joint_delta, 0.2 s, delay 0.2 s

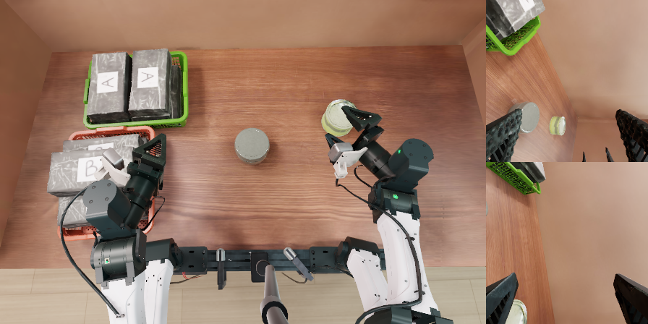R joints -13 53 30 12 -49 -79, 314 -191 278, 79 59 -14, 31 -20 93, 88. L joints 8 27 38 -29 23 -68, 239 226 309, 93 -25 -27, 19 -30 93, 88. Camera 15 26 913, 31 2 -95, 0 -100 -2

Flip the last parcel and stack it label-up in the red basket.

R500500500500500500499 L274544438629249434499
